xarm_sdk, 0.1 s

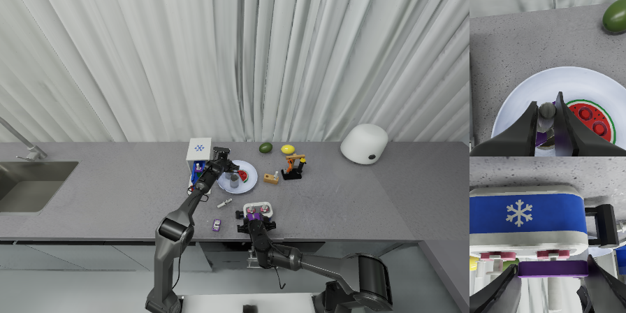R 272 -38 92, 80 7 -59, -8 100 1, 49. L 544 69 126, 73 -21 -65, -29 -96 -1, 13. Camera -64 31 822, 69 0 -73, -2 -100 -2
right.set_servo_cartesian([272.5, -38.1, 91.6, 179.3, 53.8, -176.0])
right.set_gripper_position(423)
left.set_servo_cartesian([544.3, 69.2, 125.9, -178.9, -49.4, -17.8])
left.set_gripper_position(112)

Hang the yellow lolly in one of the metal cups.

right.set_servo_cartesian([272.5, -38.1, 91.5, 179.4, 53.8, -175.9])
right.set_gripper_position(60)
left.set_servo_cartesian([545.2, 69.2, 120.1, -179.4, -49.5, -17.2])
left.set_gripper_position(0)
